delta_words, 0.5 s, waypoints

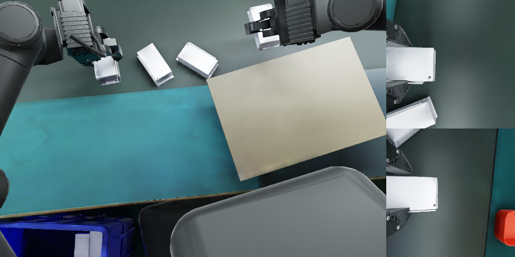R 176 744 400, -8 91 40, 98 0 21, 52. L -224 777 327, -5 98 17, 97 1 23, 52. Camera 867, 0 98 19, 100 0 0

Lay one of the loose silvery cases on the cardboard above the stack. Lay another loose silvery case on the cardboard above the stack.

R right 5 up 45 near 1 tipaway 1 tipleft 1 close 14 L right 5 up 23 near 1 tipright 1 close 14
